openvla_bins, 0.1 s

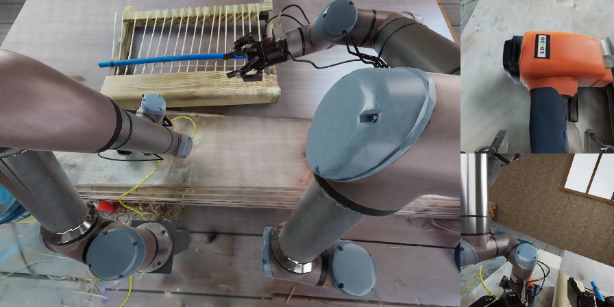R -7 -268 621, -96 23 19, -22 -97 7, 53. L -373 -41 925, -39 40 83, -9 -91 40, 88. Camera 866, -2 -34 -94

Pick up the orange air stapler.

128 128 128 128 128 128 35 128 127 128 128 128 128 165
